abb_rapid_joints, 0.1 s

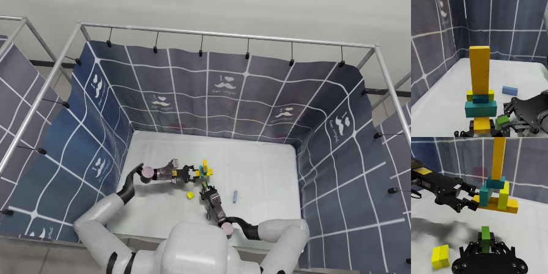R joints 47 35 -116 -101 46 -29 -58, 390 1 62, 86 49 -18, 49 -87 0, 14. L joints -35 50 61 -86 -45 -2 -41, 436 55 109, 23 -91 -34, -97 -25 0, 30. Camera 40 -15 1272, 47 3 -88, 10 -99 2
T_ROB_R: MoveAbsJ [47.3,35.1,-115.9,-100.6,46.2,-29.5,-57.9], vmax, fine, tool0;
T_ROB_R: g_MoveTo 13.7;
T_ROB_L: MoveAbsJ [-35.5,49.9,61.0,-86.0,-44.7,-2.2,-40.9], vmax, fine, tool0;
T_ROB_L: g_MoveTo 29.9;

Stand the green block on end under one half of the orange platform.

T_ROB_R: MoveAbsJ [47.7,34.1,-115.2,-99.3,47.6,-29.3,-56.8], vmax, fine, tool0;
T_ROB_R: g_MoveTo 0.0;
T_ROB_L: g_MoveTo 0.0;
